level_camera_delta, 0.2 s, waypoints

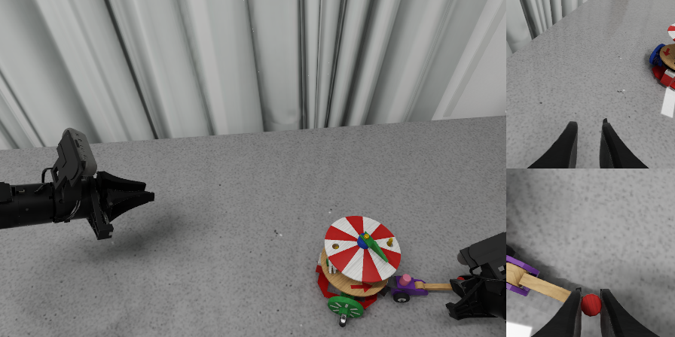R 358 595 261, -10 81 58, 94 -12 32, 12. L -183 460 355, 78 43 45, 50 0 -87, 14. Camera 654, 0 75 66, 100 0 0

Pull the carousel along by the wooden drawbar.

R510502513505503509488 L500500500500500500499
